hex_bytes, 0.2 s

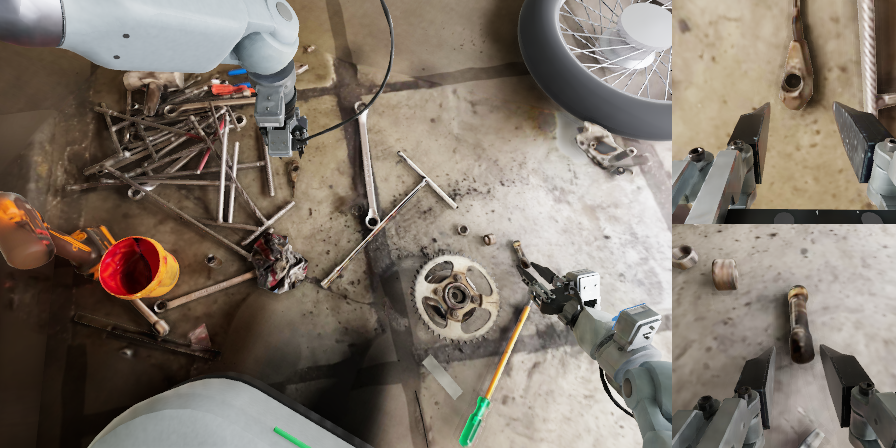R 404 690 122, -17 67 72, 98 0 22, 31. L -102 651 367, 0 100 -8, -100 0 -1, 41. Camera 704, 0 95 30, 100 0 0

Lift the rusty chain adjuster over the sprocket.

8927EA705800800800AFB8097E38D8800800800955
